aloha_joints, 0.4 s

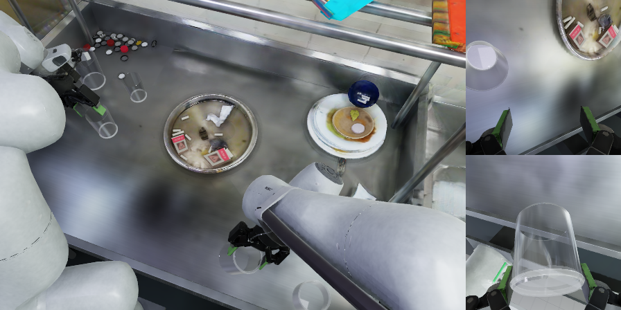R joints 69 4 -27 -147 51 133 -5, 243 43 104, -40 36 -84, 1 -92 -40, 82. L joints 30 19 13 -107 -28 108 57, 480 599 196, 8 -45 -89, -4 -89 45, 88. Camera 1 -10 974, 51 18 -84, 33 -94 0
[0.517, 0.328, 0.220, -1.876, -0.487, 1.883, 0.994, 1.00, 1.197, 0.072, -0.469, -2.561, 0.891, 2.324, -0.080, 0.94]

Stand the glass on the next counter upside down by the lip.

[0.431, 0.347, 0.247, -1.868, -0.324, 2.136, 0.867, 1.00, 1.227, 0.031, -0.474, -2.619, 0.593, 2.365, 0.234, 0.47]
